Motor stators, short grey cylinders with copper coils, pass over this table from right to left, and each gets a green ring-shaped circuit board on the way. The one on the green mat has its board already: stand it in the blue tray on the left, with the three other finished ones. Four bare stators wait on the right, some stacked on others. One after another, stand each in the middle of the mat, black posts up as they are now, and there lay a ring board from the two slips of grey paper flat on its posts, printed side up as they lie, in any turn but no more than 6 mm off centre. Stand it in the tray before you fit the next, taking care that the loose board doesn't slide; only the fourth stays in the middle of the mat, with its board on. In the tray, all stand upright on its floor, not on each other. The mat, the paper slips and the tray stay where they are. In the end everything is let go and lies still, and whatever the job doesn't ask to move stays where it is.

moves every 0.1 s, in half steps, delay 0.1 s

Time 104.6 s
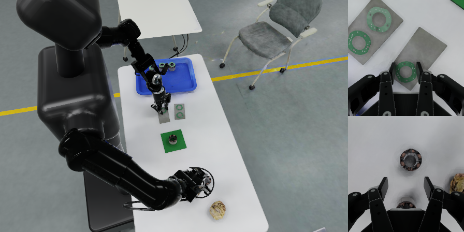C558 R528776328524593526428500569067e489666287 L481790438517597484568500573041e443675465

L499500502500500500493
hold
hold
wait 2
L501490498
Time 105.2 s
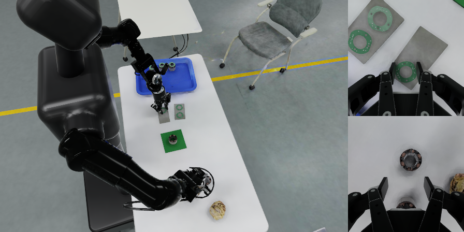C558 R528776328524593526428500569067e489666287 L481790438517597484568500573041e443675465

L502480494
L510460470500498500490
L517444442
L533440399500494500490
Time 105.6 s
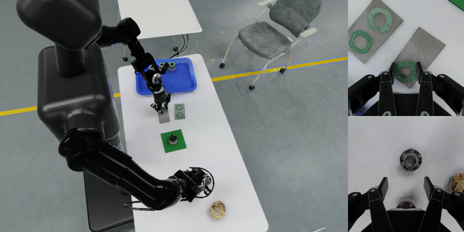C558 R528776328524593526428500569067e489666287 L481788437517597484568500573041e443674465

L542440364500492500490
L550444333500492500490
L556448312500492500490
L555452306500492500490e574512391
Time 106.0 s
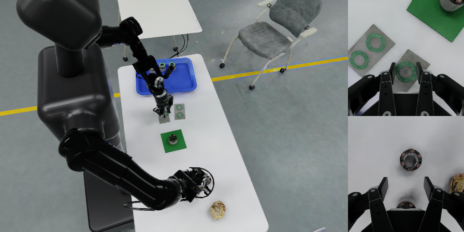C558 R528776328524593526428500569067e489666287 L486782422518597485565500576041e448673460

L554454303500492500490e578508378
L546462324500494500490
L541472345502494501490
L531484374
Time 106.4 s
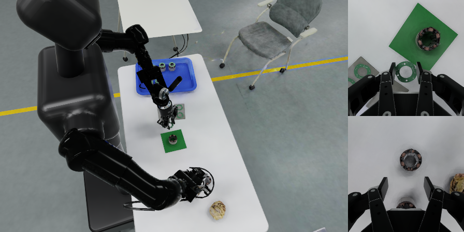C558 R528776328524593526428500569067e489666287 L492778404518597485563500577041e455675451

L525492397e538498404
L518502422e529496421
L513508441
L511512459
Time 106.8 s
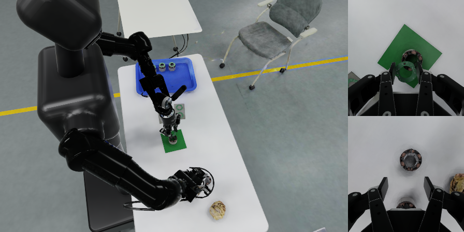C558 R528776328524593526428500569067e489666287 L495777392518597486562500578041e459675440

L507512473
L505510481
L502508486
L499506489
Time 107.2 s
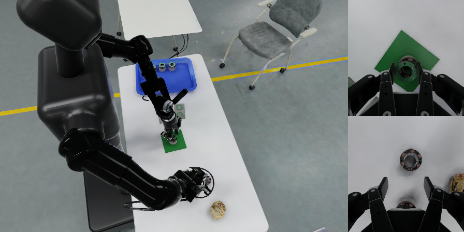C558 R528776328524593526428500569067e489666287 L497778389519597487562499578041e460676436

L496504491499498502504
L496502493
L495502495499498502490
L497502495
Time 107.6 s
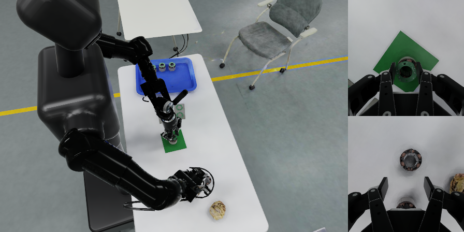C558 R528776328524593526428500569067e489666287 L496778388518597486562500579041e460677435

hold
L498500499500500500504
hold
L499500502500500500490
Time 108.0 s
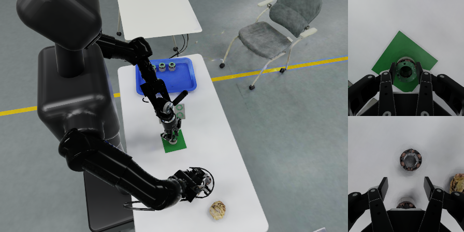C558 R528776328524593526428500569067e489666287 L496778388518597486561500579041e459677435

hold
L499500502500500500504
hold
L501500502500500500490e506490500
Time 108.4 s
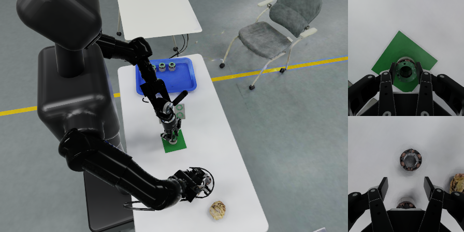C558 R528776328524593526428500569067e489666287 L496778388518597486561500579041e459677435

L502500501500500500505
L502502501
L502502501500500500520
L504500501501500498520
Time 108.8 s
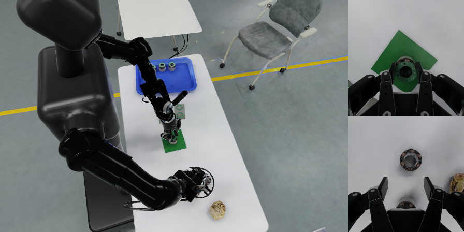C558 R528776328524593526428500569067e489666287 L496779388518597486561500579046e459677435

L502500501500500500515
hold
hold
hold
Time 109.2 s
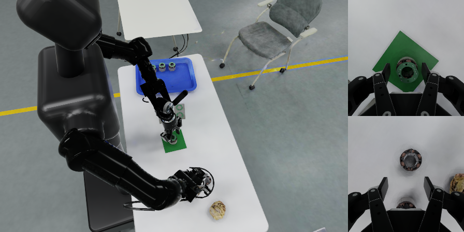C558 R528776328524593526428500569067e489666287 L496778388518597487561499579060e459678435

hold
R509500504 L496506499497500497500
R520500509 L495512503495500495500
R539508518 L493526504494502492500e494508509
R557516525 L490538508490502489500e487514509
